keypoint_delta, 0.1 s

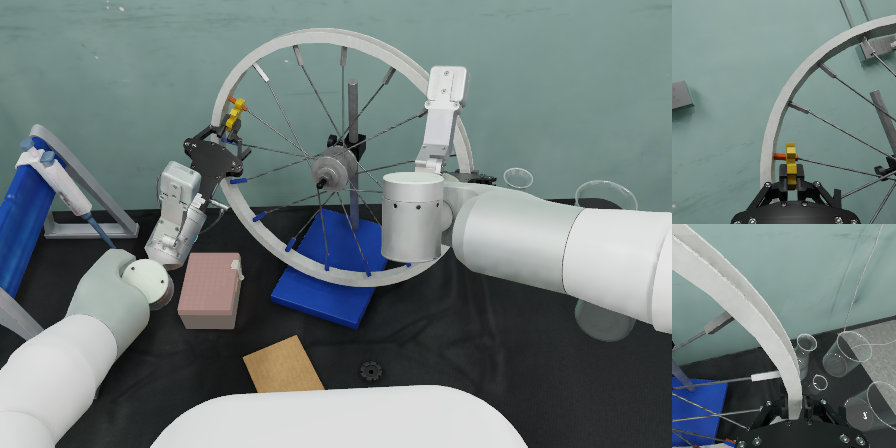R 155 622 645, 37 52 77, 93 -19 -32, 14. L -171 614 755, 40 -39 83, 90 34 -28, 9. Camera 890, -2 74 67, 100 3 0

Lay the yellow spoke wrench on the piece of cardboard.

R500500500513497496487502505 L502482490490524515506530510
